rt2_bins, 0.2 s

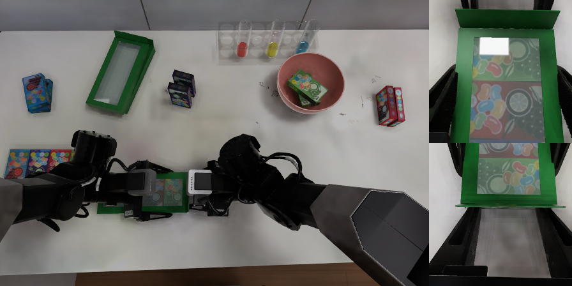R 268 62 17, 1 79 -62, 100 -1 1, 52. L 268 115 13, -1 -79 -61, -100 1 0, 86. Camera 183 14 622, 30 -1 -95, -2 -100 0

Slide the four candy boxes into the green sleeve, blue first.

0 129 124 129 128 128 128 123 128 128 128 128 128 128 46
